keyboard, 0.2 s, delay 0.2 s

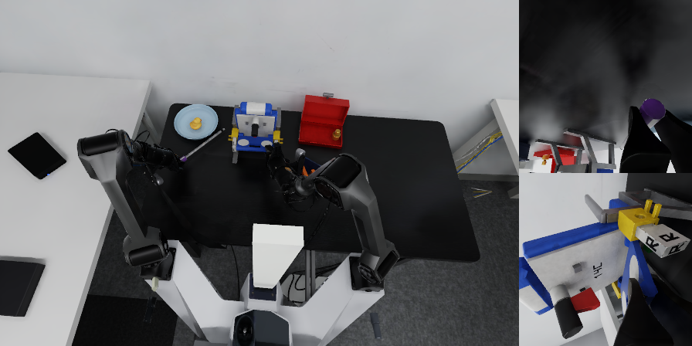R 47 848 537, -30 33 90, -2 94 -35, 14. L -290 945 541, 35 87 36, -70 -1 71, 20. Camera 988, 2 89 46, 100 -2 0

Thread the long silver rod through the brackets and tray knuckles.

R> r1 w1 x14 L> f1 x11
